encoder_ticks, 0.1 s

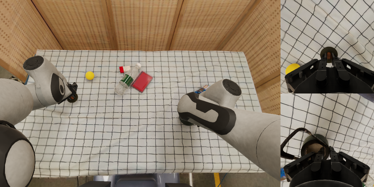R joints -7 5 7 -149 22 149 98, 421 -225 81, -6 20 -98, -30 93 21, 15. L joints 4 20 9 -131 -7 151 115, 517 379 65, 1 0 -100, -64 77 -1, 13. Camera 218 11 858, 38 -1 -92, 3 -100 2
1973,2110,2125,354,2295,3744,3165,15,2093,2279,2155,556,1963,3770,3354,13

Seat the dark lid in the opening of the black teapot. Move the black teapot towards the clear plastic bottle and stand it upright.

1974,2093,2123,352,2284,3727,3176,0,2089,2264,2162,552,1974,3755,3345,0
